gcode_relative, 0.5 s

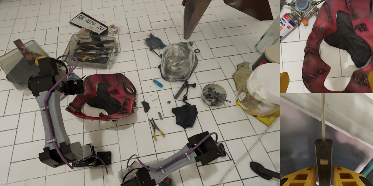R -126 34 53, 2 -1 -100, 66 -75 2, 16. L 274 359 310, 46 1 -89, 3 -100 0, 93. Camera -164 49 984, 50 -2 -87, -7 -100 -2

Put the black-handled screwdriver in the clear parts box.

T1 G91 G1 X-8.6 Y2.3 Z-1.2 A-0.2 B0.1 C0.1 S9.3
